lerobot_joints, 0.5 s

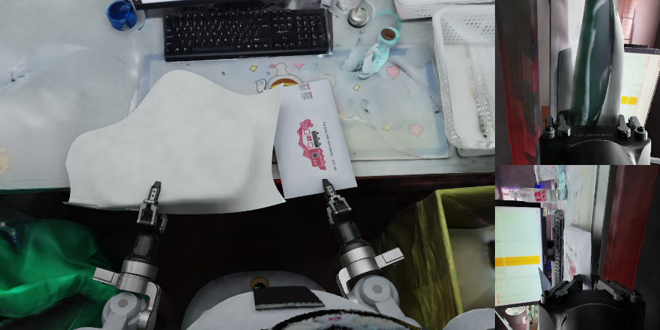R joints -108 71 15 106 97 6 -14, 349 -154 28, 94 22 -26, -25 -6 -97, 12. L joints 114 -65 -25 -102 -111 1 32, 347 227 68, 97 -22 -8, 9 7 99, 59. Camera 93 42 1003, 30 -1 -95, -4 -100 0
{"right_j1.pos": -108.2, "right_j2.pos": 70.7, "right_j3.pos": 15.4, "right_j4.pos": 106.2, "right_j5.pos": 96.9, "right_j6.pos": 5.9, "right_j7.pos": -13.7, "right_grip.pos": 12, "left_j1.pos": 114.1, "left_j2.pos": -65.5, "left_j3.pos": -24.7, "left_j4.pos": -102.2, "left_j5.pos": -110.9, "left_j6.pos": 1.3, "left_j7.pos": 32.5, "left_grip.pos": 58}

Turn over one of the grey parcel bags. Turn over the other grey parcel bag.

{"right_j1.pos": -109.4, "right_j2.pos": 69.3, "right_j3.pos": 15.3, "right_j4.pos": 109.8, "right_j5.pos": 97.4, "right_j6.pos": 6.7, "right_j7.pos": -11.6, "right_grip.pos": 0, "left_j1.pos": 114.8, "left_j2.pos": -63.9, "left_j3.pos": -26.9, "left_j4.pos": -101.6, "left_j5.pos": -112.6, "left_j6.pos": 3.2, "left_j7.pos": 33.8, "left_grip.pos": 18}
